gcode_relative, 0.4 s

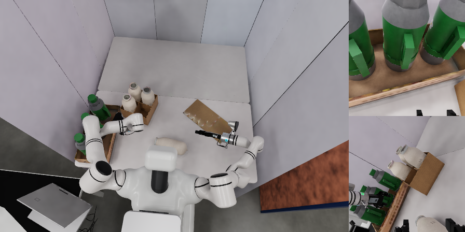R 354 -181 232, 28 90 -33, 41 -42 -81, 63. L 364 295 151, 25 45 -86, 95 -28 13, 45. Camera -128 -49 1354, 46 2 -89, 9 -100 2

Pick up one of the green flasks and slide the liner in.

T2 G91 G1 X-10.3 Y24.0 Z6.6 A15.3 B-0.7 C4.5 S43.6
